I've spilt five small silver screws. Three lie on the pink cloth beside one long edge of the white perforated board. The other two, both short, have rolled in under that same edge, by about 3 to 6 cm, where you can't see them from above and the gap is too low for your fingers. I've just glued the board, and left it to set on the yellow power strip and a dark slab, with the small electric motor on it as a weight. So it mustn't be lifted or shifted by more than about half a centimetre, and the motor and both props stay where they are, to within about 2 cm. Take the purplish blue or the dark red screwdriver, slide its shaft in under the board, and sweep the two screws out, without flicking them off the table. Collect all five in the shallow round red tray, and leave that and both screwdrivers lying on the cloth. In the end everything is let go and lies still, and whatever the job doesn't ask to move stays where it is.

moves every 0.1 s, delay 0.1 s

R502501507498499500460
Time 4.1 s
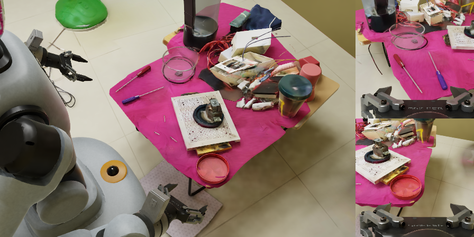C551 R508728362548559565580500440102e389688279 L416731492577559525532499405102e306696397

R505503515497497501460
R508502528496494501460e545509481
R511503534494493501460e567497465
R508503534494493501460
R504506534493492501465
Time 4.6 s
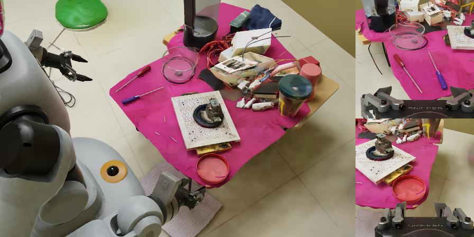C551 R513729373543565563584498445034e411686270 L416731492577559525532499405102e306696397

R500510534492491502480
R499511536491490502492e608454486
R500506523494494501500e573466496
R496505522494494500500
R491508529493494502500
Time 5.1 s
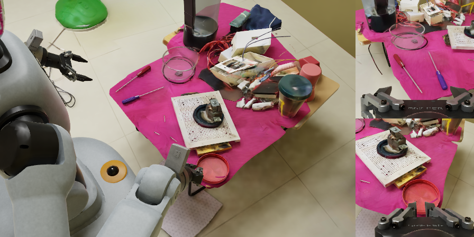C551 R512733387533574559589495455015e453668261 L416731492577559525532499405102e306696397

R491506536493492501500e577477526
R496502524495494499500e552480520
R496502524495494499500
R491505530494493501500
R490505536493492501500e561483546
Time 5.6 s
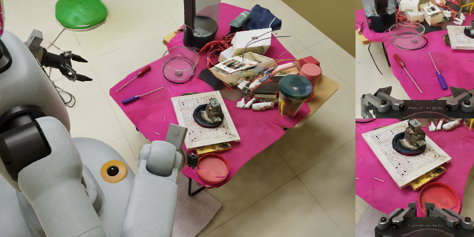C551 R507736401525580555593495465015e479662271 L416731492577559525532499405102e306696397

R494503530493493500500e553481542
R492504534492492500500e558477553
R491505538490491499500e561473564
R491506541489491499500e560469573
R495504532491492498500e545472560
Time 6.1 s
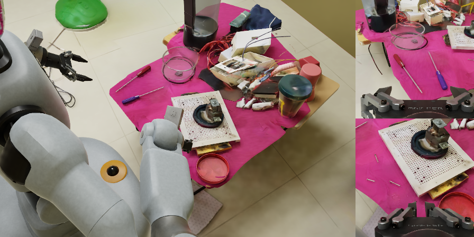C551 R500740415516586549597497474015e498657290 L416731492577559525532499405102e306696397

R499502531492492498500e535473557
R495504532493493499500
R493505535493493500500
R494504524495495500500e515478545
R497503524495495499500
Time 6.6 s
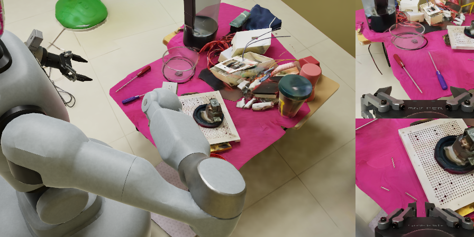C551 R495742430510591540599495487015e513646319 L416731492577559525532499405102e306696397

R492506528494494501500
R490506535494493501500
R496504524495496500500e502473548
R497506523495496499500e498474549
R495509527493494500500
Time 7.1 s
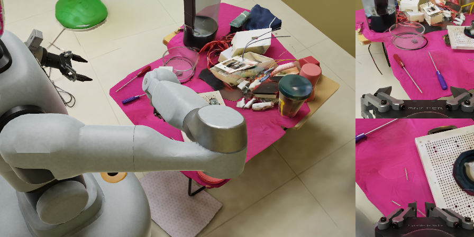C551 R490746443504595531600497496015e515636344 L416731492577559525532499405102e306696397

R492510531493493501500
R498506522496496500500e489475545
R501509515496497499500e488481537
R502513512495496499500
R500514512495496500500
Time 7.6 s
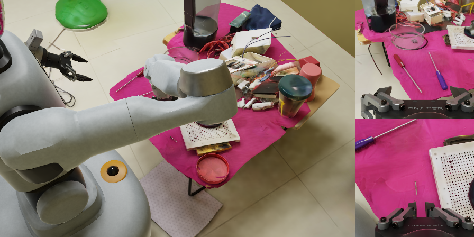C551 R486751454499598522600499506015e511627365 L416731492577559525532499405102e306696397

R499512509496497500500e488492528
R500510507497498500500e487488525
R503505505
R505504503499499499500
R501505502e491490515
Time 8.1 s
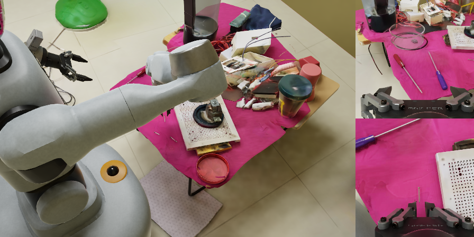C551 R485755457497598517600501510015e507625376 L416731492577559525532499405102e306696397

R500507502498499500500e489489518
R503506501498498499500
R504505503
R502506502499499499500
R499505500e494497509
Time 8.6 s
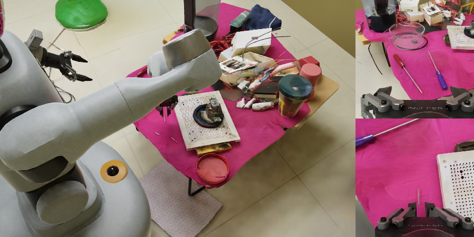C551 R485758458497599516599501512015e504623380 L416731492577559525532499405102e306696397

R499502500e495495507
R502500500
R502499500
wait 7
R500502502
R500505503
R499506503
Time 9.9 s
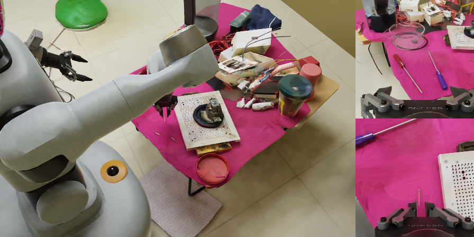C551 R485759459498599515599501512015e503623383 L416731492577559525532499405102e306696397

R498507501
R499507502
R499507503
R499506502e496502506
R499506502
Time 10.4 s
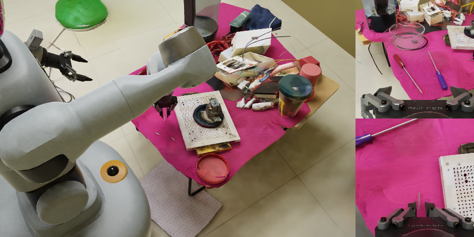C551 R484761460497599515599501512015e502625384 L416731492577559525532499405102e306696397

R501505501
R501504501
R499505500
R499506500
R499506500
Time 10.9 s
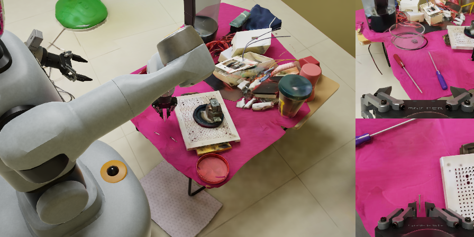C551 R485763460498599515599501512015e501625386 L416731492577559525532499405102e306696397

R499506499
R499505499
R499506499
R500500500
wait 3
R500501500500500500486
R500501500500500500486
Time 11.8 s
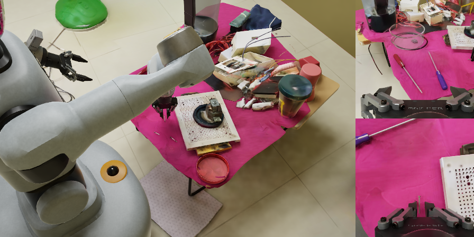C551 R485763461497599515599501512008e501626386 L416731492577559525532499405102e306696397

R500500500500500500493
hold
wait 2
R500494500
R500488500
R504474498
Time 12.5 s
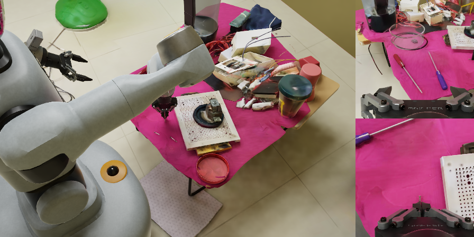C551 R485762460497599514599501512002e501624385 L416731492577559525532499405102e306696397

R507464495
R506474497
R502490501
hold
hold
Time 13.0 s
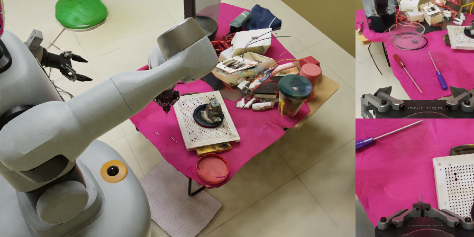C551 R487753459498599515599500512002e502617381 L416731492577559525532499405102e306696397

hold
R504497494500499500499
R509494487499497500499
R519494478499496499499
R524495472498495499499
R524496470498495499499e501481486
R524498471498495499499e499481488
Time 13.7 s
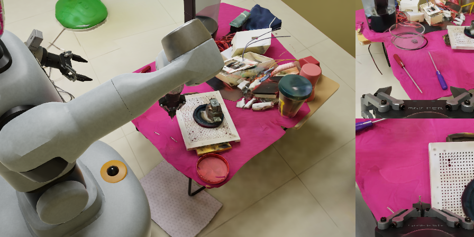C551 R493751449496599513598501521002e504613374 L416731492577559525532499405102e306696397

R526500469498495498499
R526501468498495498499
R517500477498497499499
R517500478498497499499
R520501474498495499499e499489492
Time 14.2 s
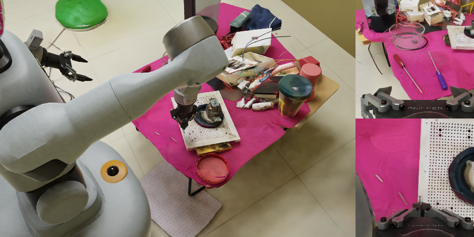C551 R503751436497600509595500530002e505608368 L416731492577559525532499405102e306696397

R525502468498495499499e499489489
R520500476498496499499
R519500477498497499499
R521501474499495499499
R525501468498495499499
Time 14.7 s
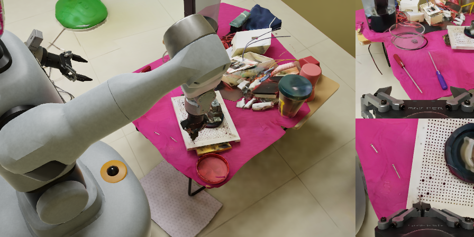C551 R513752423498600506592500539002e505605364 L416731492577559525532499405102e306696397

R517501476498497500499
R517503479498496499499
R521507475498494499499
R521507475498496499499
R516513481498495499499
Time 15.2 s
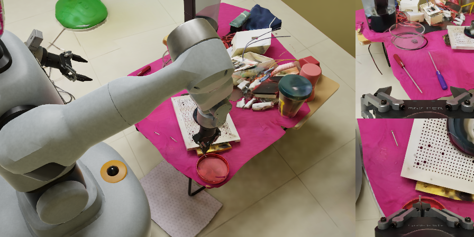C551 R522754411498600502588501547002e506605360 L416731492577559525532499405102e306696397

R510518487498494499499
R506517489497496499499e507515498
R503513493498496500499e506513496
R501511498500497501499
R501508499500498500514
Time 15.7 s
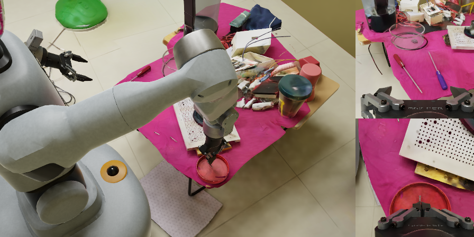C551 R525761407499600499584501555002e508609359 L416731492577559525532499405102e306696397

R501505499499500500513
R501502499500500500510
R500499500e502502495
R500490499
R499482501
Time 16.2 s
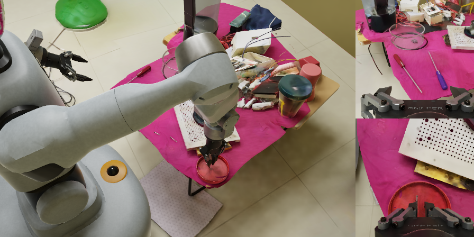C551 R524761406498600499584502555013e508609359 L416731492577559525532499405102e306696397

R501485502
R502493502
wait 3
R500502500
R500505500
R500507500
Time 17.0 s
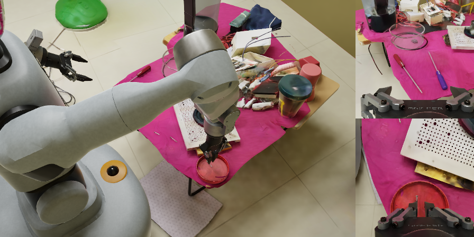C551 R525758406499600499584501555013e508607357 L416731492577559525532499405102e306696397

R500505500
R500505501
R500506501
R499508500
R499506501
